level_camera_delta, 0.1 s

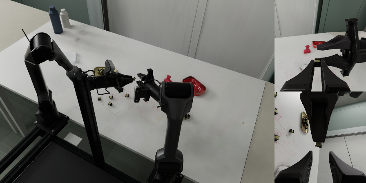R 16 769 817, -52 18 84, 8 -96 26, 34. L -31 767 812, 92 18 33, 36 -13 -92, 12. Camera 925, 0 72 69, 100 0 0

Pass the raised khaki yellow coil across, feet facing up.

R500500500500500500501 L495495498515502503494
